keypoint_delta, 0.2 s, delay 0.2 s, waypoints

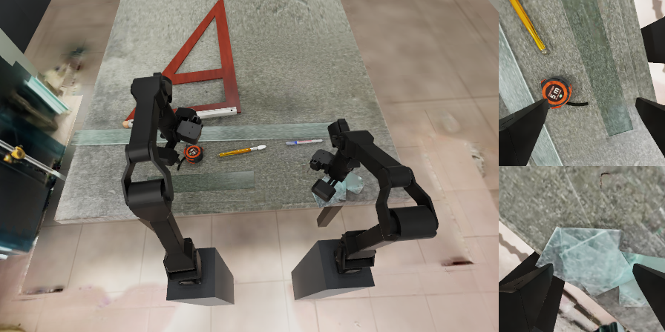R 247 801 370, 0 100 0, 65 0 76, 81. L -216 688 438, 13 99 -4, -27 -1 -96, 86. Camera 848, -2 88 48, 100 2 0

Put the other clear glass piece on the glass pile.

R499513500501499500500500501 L501500499497502498499500507
